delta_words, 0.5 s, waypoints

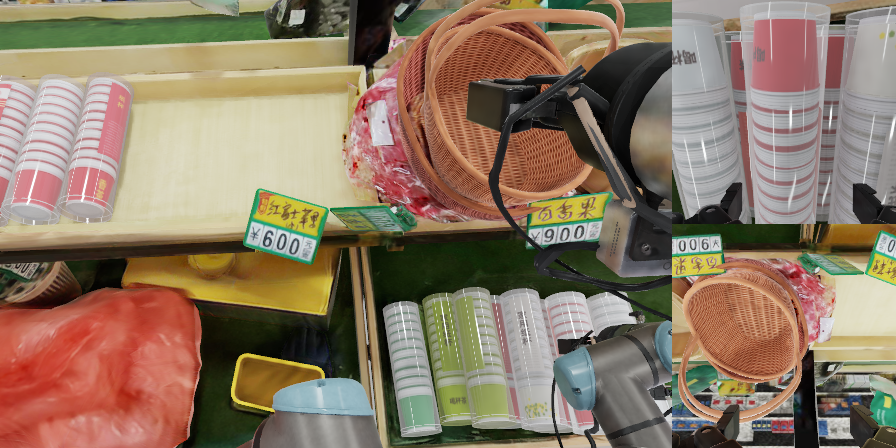R 168 239 311, -5 53 85, -100 0 -6, 88. L 497 855 321, 12 92 36, -99 10 5, 88. Camera 1046, 0 81 59, 100 0 0

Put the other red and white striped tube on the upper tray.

R right 0 open 1 L right 17 down 86 away 1 tipnear 1 ccw 1
